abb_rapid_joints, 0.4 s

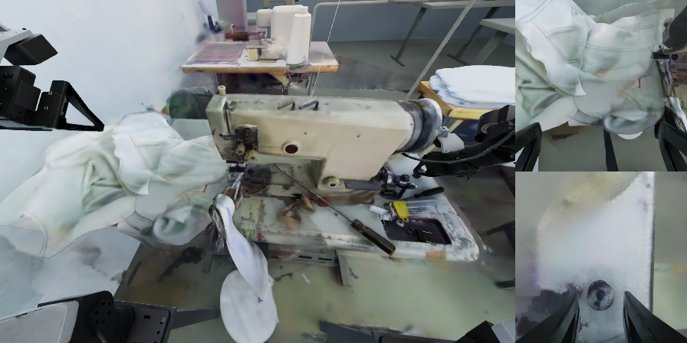R joints -25 120 83 -30 -11 -24, 446 -482 35, 43 1 -90, 1 -100 0, 39. L joints 13 76 99 -84 7 12, 271 354 322, 49 -1 -87, 0 -100 1, 98. Camera 61 5 476, 62 9 -78, 9 -100 -5
T_ROB_R: MoveAbsJ [-24.9,119.9,82.8,-30.0,-10.6,-23.5], vmax, fine, tool0;
T_ROB_R: g_MoveTo 38.8;
T_ROB_L: MoveAbsJ [13.3,76.1,99.1,-84.3,6.8,11.7], vmax, fine, tool0;
T_ROB_L: g_MoveTo 98.2;

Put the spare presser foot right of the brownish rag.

T_ROB_R: MoveAbsJ [-25.0,117.8,86.4,-36.0,-10.7,-23.9], vmax, fine, tool0;
T_ROB_R: g_MoveTo 40.1;
